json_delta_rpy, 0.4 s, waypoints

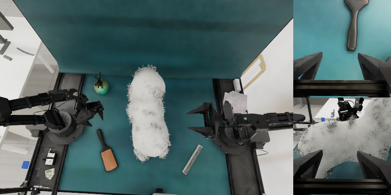R -10 -182 284, -3 100 -6, 100 3 1, 56. L 12 275 106, -37 -35 -86, -55 83 -10, 56. Camera -256 8 1010, 43 1 -90, 5 -100 2

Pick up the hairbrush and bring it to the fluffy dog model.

{"left": {"position": {"x": -2.3, "y": 16.3, "z": -17.4}, "rotation": {"roll": 1.9, "pitch": 9.0, "yaw": -5.3}}}
